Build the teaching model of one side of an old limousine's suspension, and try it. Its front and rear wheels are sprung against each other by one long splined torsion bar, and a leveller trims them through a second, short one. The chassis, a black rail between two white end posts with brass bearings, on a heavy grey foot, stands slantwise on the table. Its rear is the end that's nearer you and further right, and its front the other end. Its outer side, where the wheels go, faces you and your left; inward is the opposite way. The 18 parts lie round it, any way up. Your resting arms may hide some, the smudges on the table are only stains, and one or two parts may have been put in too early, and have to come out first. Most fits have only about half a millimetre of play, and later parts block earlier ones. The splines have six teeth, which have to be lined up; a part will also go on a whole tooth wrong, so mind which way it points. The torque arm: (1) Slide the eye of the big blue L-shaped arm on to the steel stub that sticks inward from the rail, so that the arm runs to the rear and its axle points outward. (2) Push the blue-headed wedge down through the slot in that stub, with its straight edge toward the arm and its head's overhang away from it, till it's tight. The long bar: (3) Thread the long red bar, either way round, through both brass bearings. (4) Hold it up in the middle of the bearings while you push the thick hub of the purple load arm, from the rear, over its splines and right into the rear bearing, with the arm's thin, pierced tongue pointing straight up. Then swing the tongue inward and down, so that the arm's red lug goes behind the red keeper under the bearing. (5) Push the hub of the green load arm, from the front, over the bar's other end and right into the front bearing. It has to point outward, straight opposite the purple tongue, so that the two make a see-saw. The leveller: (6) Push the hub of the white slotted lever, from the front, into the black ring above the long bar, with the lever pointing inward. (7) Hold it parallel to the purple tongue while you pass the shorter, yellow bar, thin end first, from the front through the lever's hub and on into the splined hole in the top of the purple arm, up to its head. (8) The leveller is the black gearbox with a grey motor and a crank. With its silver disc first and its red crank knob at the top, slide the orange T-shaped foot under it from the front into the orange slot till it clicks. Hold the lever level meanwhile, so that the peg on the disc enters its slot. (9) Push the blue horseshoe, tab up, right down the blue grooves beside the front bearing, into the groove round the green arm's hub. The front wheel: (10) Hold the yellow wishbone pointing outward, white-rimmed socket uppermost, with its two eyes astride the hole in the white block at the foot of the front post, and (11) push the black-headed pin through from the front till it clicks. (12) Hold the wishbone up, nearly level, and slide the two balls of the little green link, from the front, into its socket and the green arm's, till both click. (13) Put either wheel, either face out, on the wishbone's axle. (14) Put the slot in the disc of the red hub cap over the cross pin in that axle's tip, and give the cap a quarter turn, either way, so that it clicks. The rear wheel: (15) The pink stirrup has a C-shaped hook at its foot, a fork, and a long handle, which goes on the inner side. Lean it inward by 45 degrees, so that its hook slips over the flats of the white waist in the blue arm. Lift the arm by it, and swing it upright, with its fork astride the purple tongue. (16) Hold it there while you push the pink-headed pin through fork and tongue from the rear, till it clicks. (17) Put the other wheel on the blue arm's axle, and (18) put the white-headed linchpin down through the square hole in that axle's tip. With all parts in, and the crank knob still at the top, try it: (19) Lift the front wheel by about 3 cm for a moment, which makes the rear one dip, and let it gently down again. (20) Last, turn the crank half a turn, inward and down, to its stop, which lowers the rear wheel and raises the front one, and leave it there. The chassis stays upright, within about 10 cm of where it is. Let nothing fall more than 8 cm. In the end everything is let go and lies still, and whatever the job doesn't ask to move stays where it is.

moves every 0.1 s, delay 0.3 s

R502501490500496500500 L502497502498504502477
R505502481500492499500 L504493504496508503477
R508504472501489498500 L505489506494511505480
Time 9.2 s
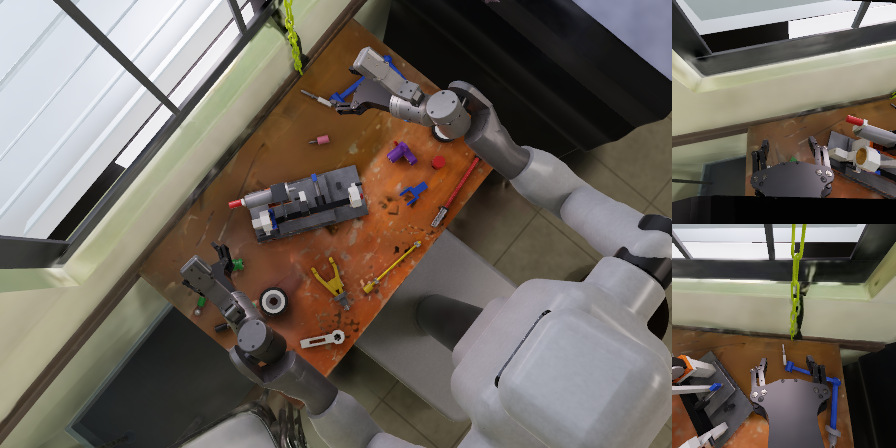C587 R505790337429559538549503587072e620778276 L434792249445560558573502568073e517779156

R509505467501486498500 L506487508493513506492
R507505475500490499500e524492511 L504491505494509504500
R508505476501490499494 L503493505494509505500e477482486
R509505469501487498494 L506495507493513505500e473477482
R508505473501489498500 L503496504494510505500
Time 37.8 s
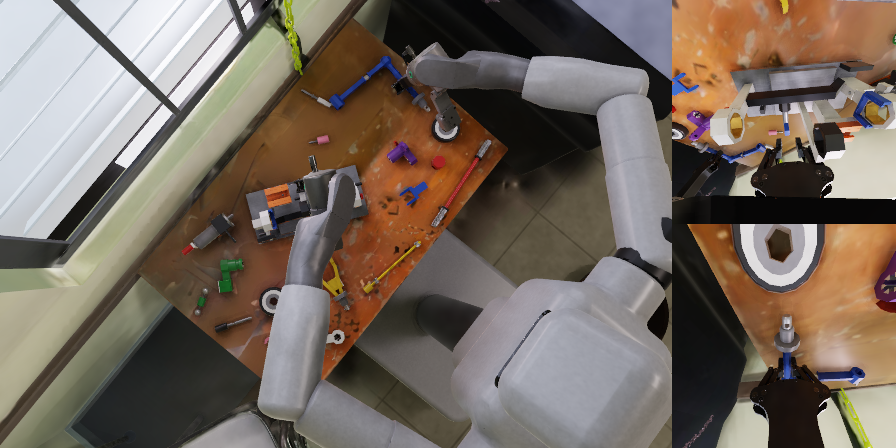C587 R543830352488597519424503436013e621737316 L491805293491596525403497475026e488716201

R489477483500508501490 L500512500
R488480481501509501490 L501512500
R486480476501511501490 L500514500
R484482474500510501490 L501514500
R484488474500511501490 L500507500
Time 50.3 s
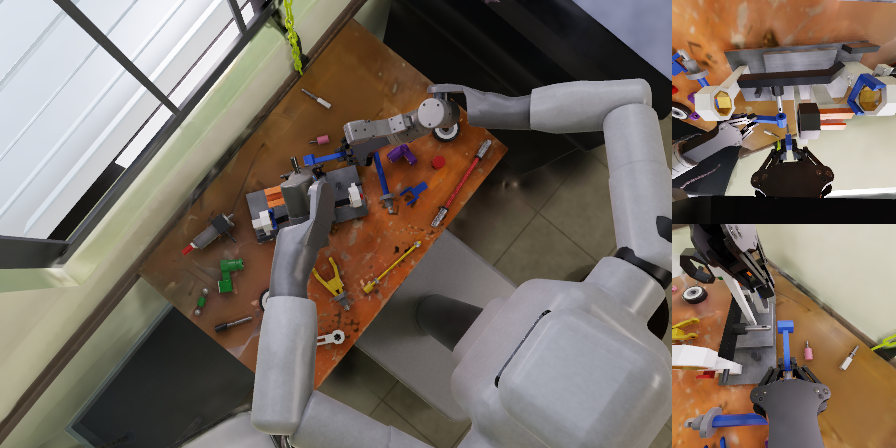C587 R504820305424562479473499596013e627744312 L487799296496594535403506475010e485712196

Le501495502
Le501495502
hold
hold
L502501500
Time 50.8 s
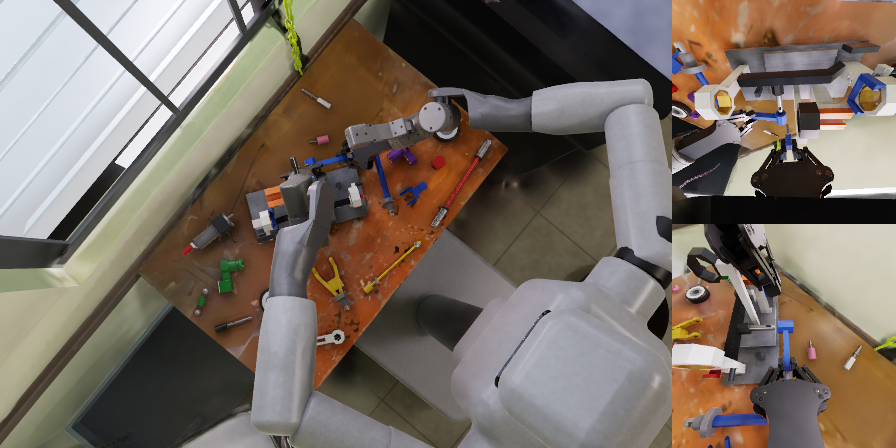C587 R504820304424562479473499596013e627744312 L486799296496594535404506474010e485712196

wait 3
R500500498499500499490
R500500496
R500499494
R500499494
R501500495
R502500495
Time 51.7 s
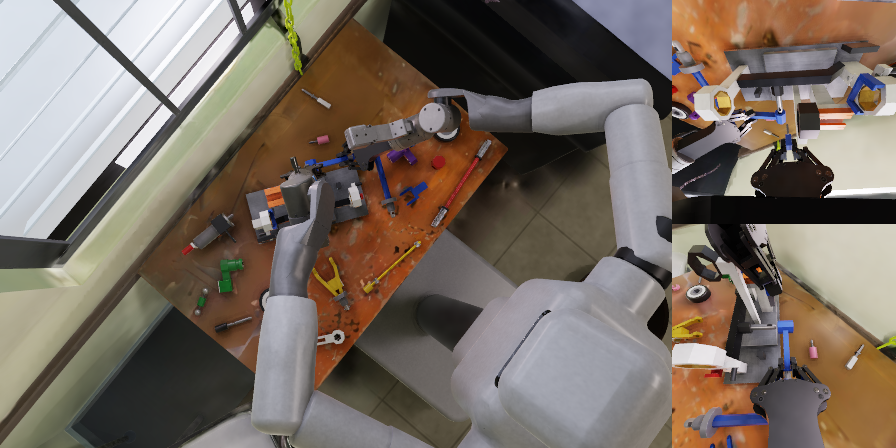C587 R504820303425562479473500596013e628745312 L486799296496594535403506475010e485711197

R501500497
R500500498
hold
hold
R501501495
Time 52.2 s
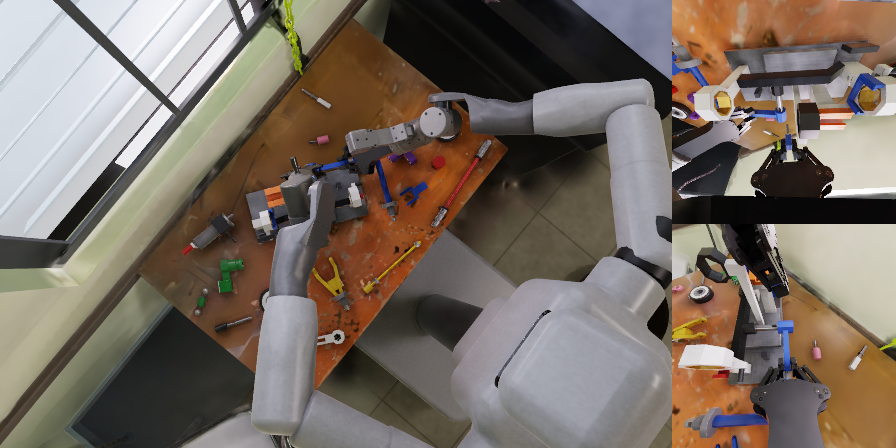C587 R505820301425562479473500596013e628745312 L486799296496594535403506475010e485711197

R502501492
R502500490
R502500489
R502500489499499500490
R502500488
R502500489
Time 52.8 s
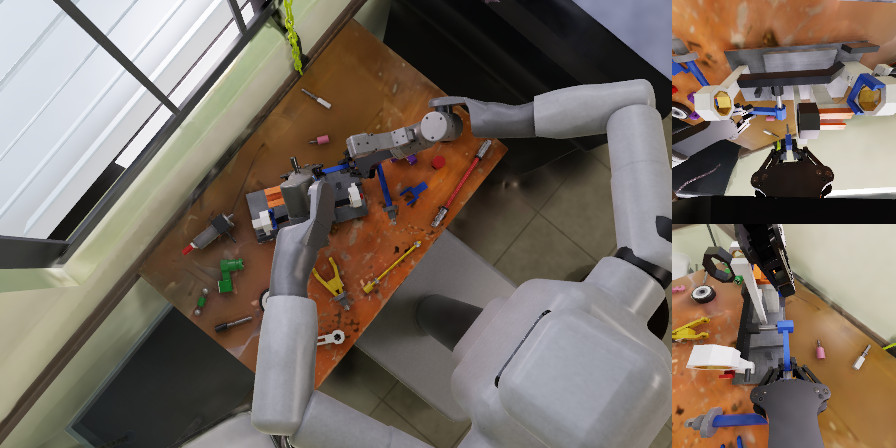C587 R506820298425563479473500596013e629745312 L486799296496594535403506475010e485711197

R502500489
R501500492
R501499492
R501499491
R501499492
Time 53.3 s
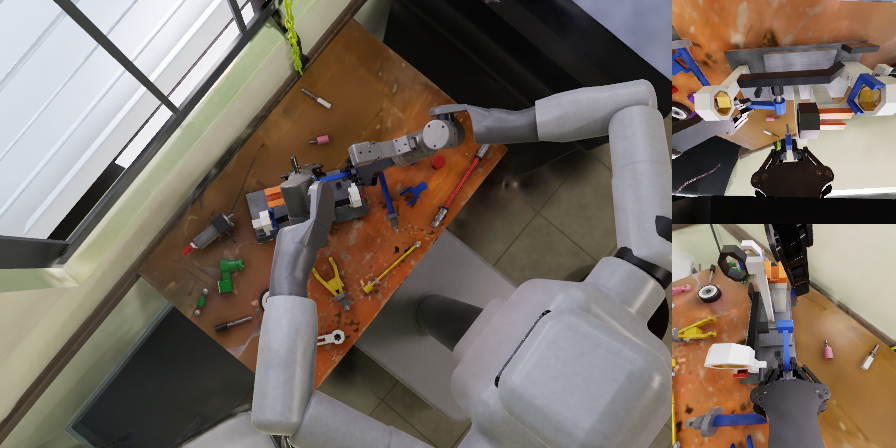C587 R507821294425563478472500596013e630745312 L486799296496594535403506475010e485711197

R501499492
R501499491
R501500491
R500499494
R500499496
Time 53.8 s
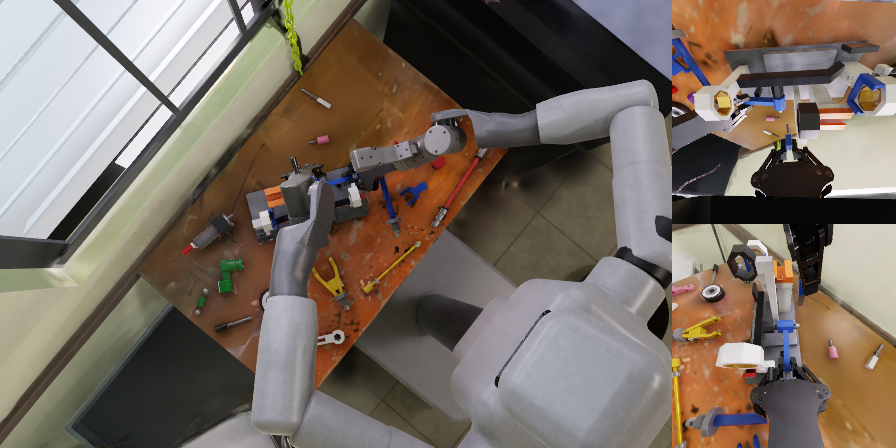C587 R507821291425563479473500596013e630745311 L486799296496594535403506475010e485711197

R499499497
R499499498
R499499498
R499499497
R499499497
R499499498
R499499498
R499499497
R499499497
R499499498
R499499498
R499499497499499500514
R499499497499499500505
R499499498
hold
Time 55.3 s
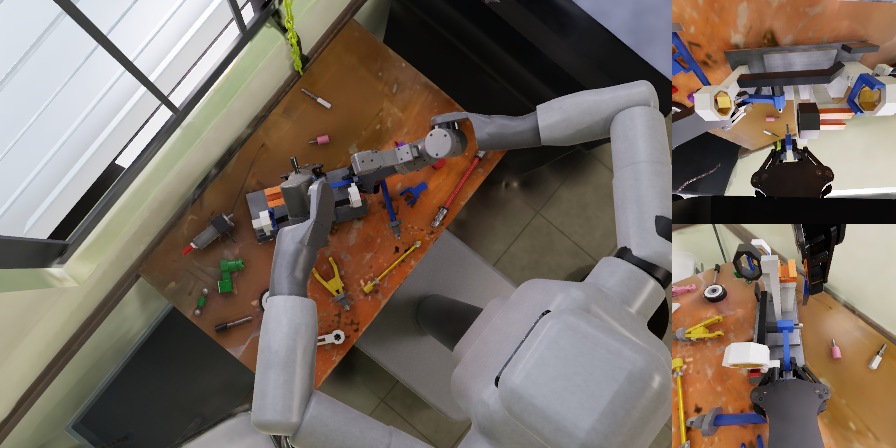C587 R508821290425563478472501596015e631745311 L486799296496594535403506475010e485711197

hold
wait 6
R508493502
R517486505
R514481515501501496500
R507479524502503492500
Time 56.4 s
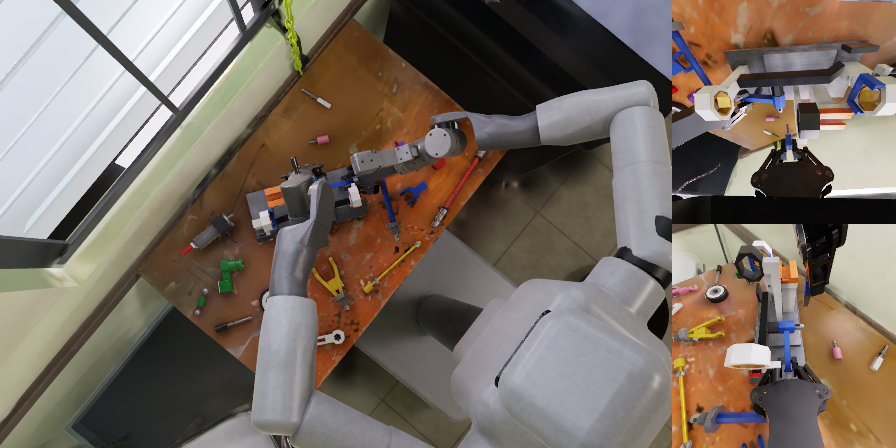C587 R508819290425562477472501596017e631744312 L486799296496594535403506475010e485711197

R491485531503505489500
R481496533504505487500
R483499522503503492500
R484504522503503493500
R485513526502504489500
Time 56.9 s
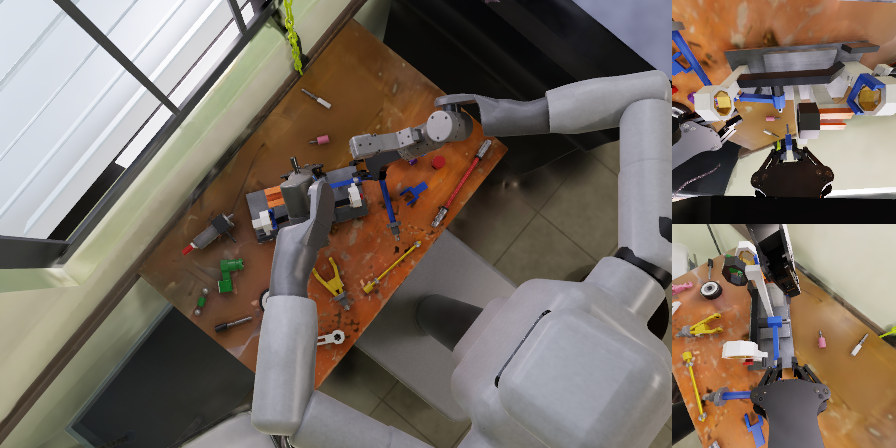C587 R510814300436575482476504597018e629740314 L486799296496594535403506475010e485711197

R484510524502504491500
R488510520503503493500 L504503499498500501492
R492513516503502494500 L508506498496500502492
R493513514502502495500 L508506498495500503492
R495511513501502496500 L505505498496500503492
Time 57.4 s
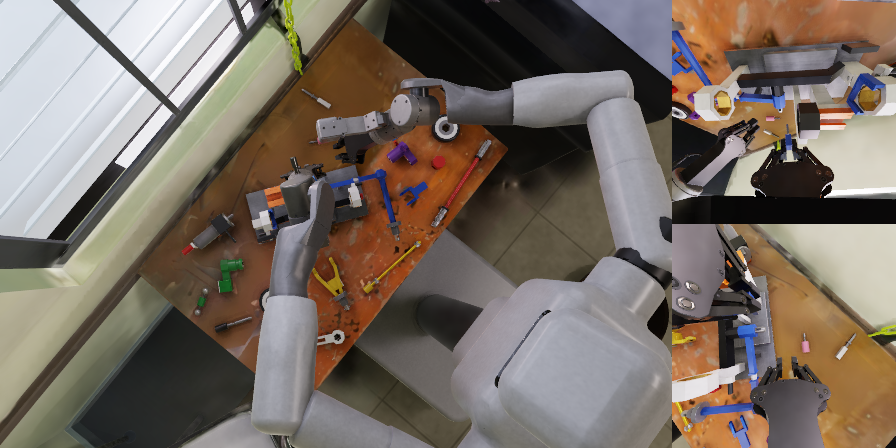C587 R502818309447584486482504598018e615741315 L487799296496594534403505474010e486711197

R498506510501502498500 L502503499
R501503507 L501505499
R502502505 L501507499498500501492
R502501504 L502509499
R501501504 L502509499
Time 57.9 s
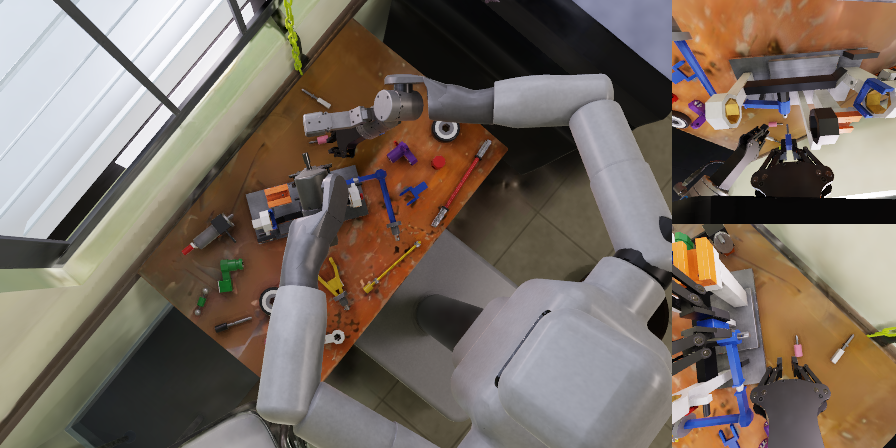C587 R500822312451586488484504599018e609741314 L490801296493595530403501475010e488711201

R501501504 L501509498498499501492
R501501504 L502508498
R502501504 L501505499
R502501504 L499503499
R502501503 L499502499
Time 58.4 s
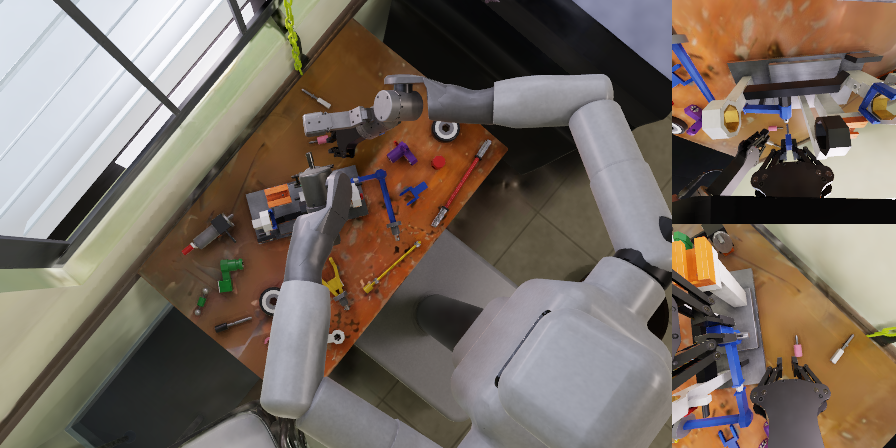C587 R500822312451586488484504599018e609742314 L491805296491596527403498475010e489713202

R501501503 L500502499
R501500504 L500502499
R501500503 L500502499
R501500503 L500502499
R501500503
R501500503
R501500503
R501500503
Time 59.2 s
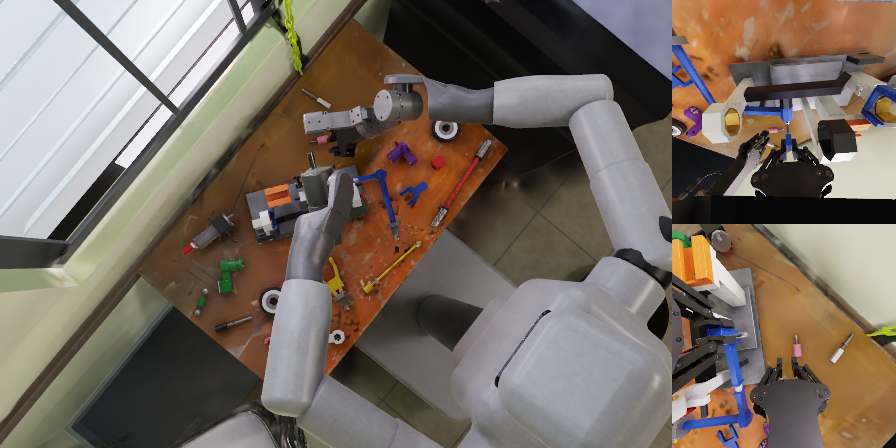C587 R500822312451586489484504599018e609742314 L491806295491596526403498474010e489713203

R501500503
R501500502
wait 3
L499503500
L499506500
L500506500499500500492
L501505500
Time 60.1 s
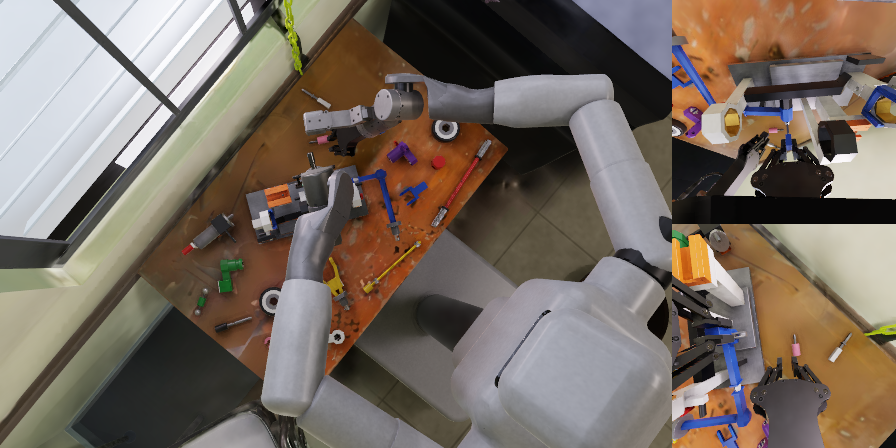C587 R500822313451587489484504599018e609742314 L491806295491596526403498474010e489713203

L501505501
L501506501
L501506500
L501506499
L502506498
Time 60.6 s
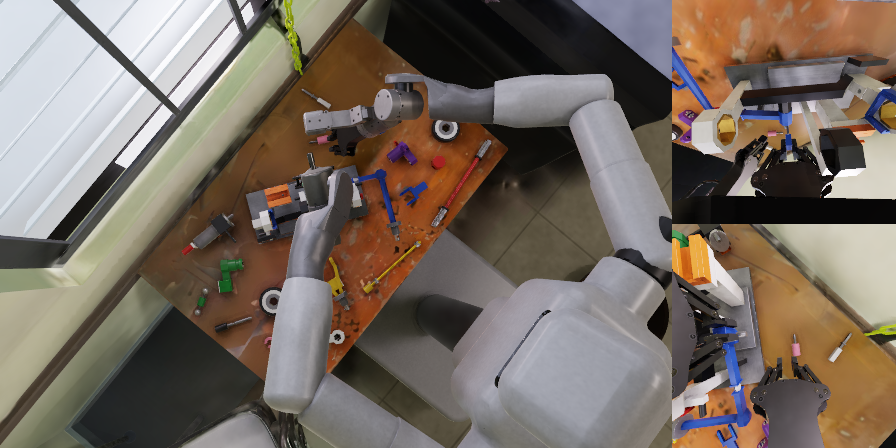C587 R500822313451587489484504599018e609742314 L491808296491596526403497474010e490715204

L502505497
L502505497
L502505497
L502505497
L502505497
L502505497
L502505497
L502505497
L502505497
L502505497
L502505497
L502503498
L501500499
L500497499
L500495500
L499495501
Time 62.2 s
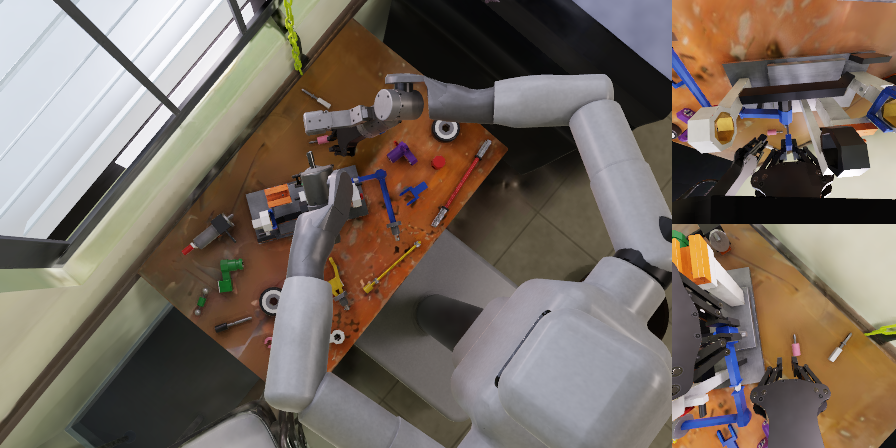C587 R500822313451587489484504599018e609742314 L491808296491596526403498474010e490715204

L499496502
L500497502
L500497502
L500497502
L499497502
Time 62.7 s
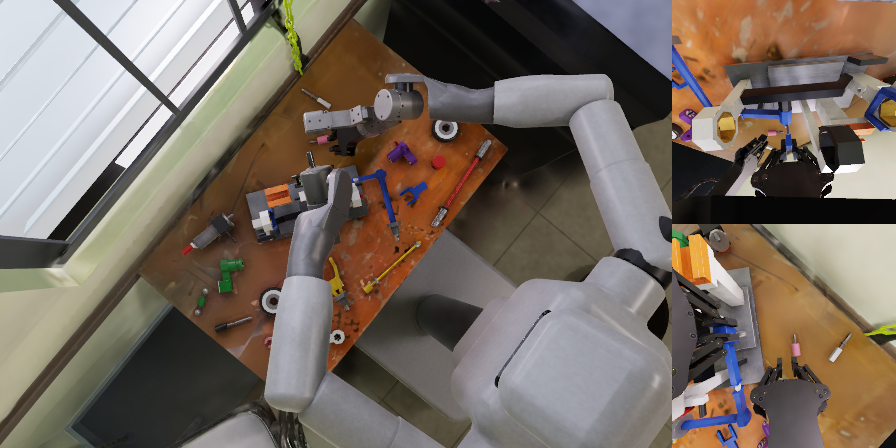C587 R500822313451587489484504599018e609742314 L491808296491596525403498474010e490714204

L499497502
L500498501
L501498501
L500498501
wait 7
L501501499
L502502497502500501492
L502501497
L501501498
L500503500
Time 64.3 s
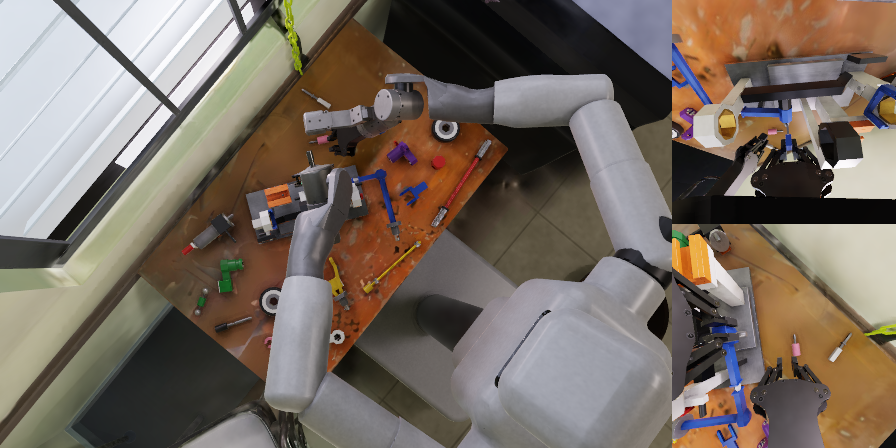C587 R500822313451587489484504599018e609742314 L491807296491596527403498474010e490714204

L500505500
L501507499
L501509499
L501507499
L502506498
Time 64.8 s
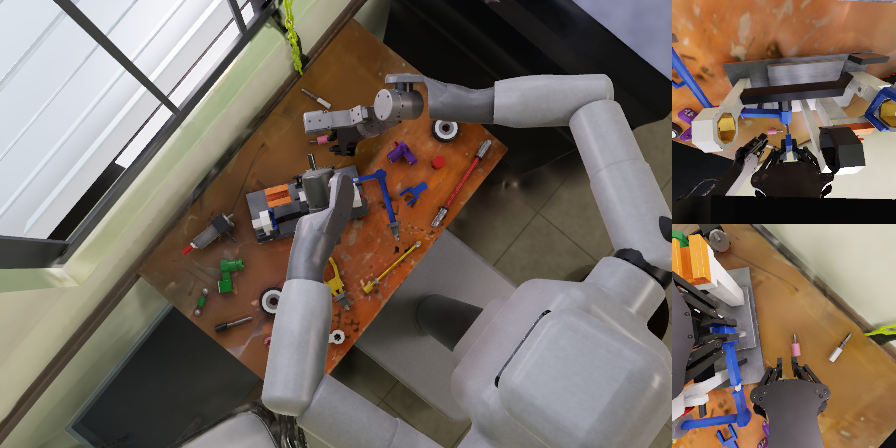C587 R500822313451587489484504599018e609742314 L491808296490596527403497474010e489714203

L502506497
L502506497
L502505497
L502506497
L502506497
L502505497
L502506497
L502506497
L502505497
L502506497
L502506497
L501503498
L501500499
L500498499
L500495501
L500496501
hold
